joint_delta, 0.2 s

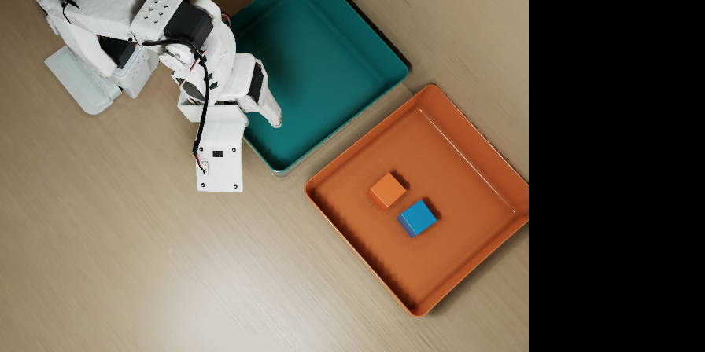R joints -21 -26 16 79 21, 184 74 118, 36 10 -93, -71 -62 -34, 29. Camera 354 -59 806, -17 14 -98, 64 76 0

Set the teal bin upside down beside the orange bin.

R500468525541459498
